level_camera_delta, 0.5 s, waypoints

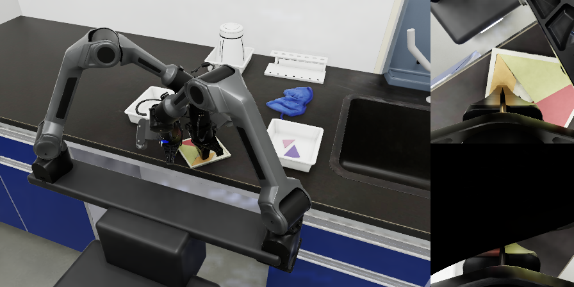R -120 709 898, 9 81 58, -6 58 -81, 0. L -32 710 842, 7 100 5, -59 0 81, 0. Camera 730, 0 62 78, 100 0 0

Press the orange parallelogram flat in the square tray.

R495481504501500500500 L504484501501500498500
